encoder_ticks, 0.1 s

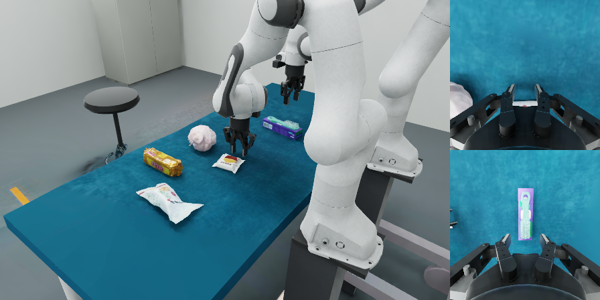R joints 4 -18 2 -159 1 141 -33, 377 -218 166, 1 0 -100, -13 -99 0, 60. L joints -9 19 -12 -140 12 159 8, 442 61 29, 0 0 -100, -100 -9 0, 39. Camera -198 980 712, 52 -68 -52, -79 -61 0
2088,1847,2065,244,2057,3656,1670,60,1941,2270,1912,452,2181,3857,2141,39

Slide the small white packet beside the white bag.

2088,1847,2065,244,2057,3656,1670,60,1970,2259,1911,432,2179,3867,2170,40
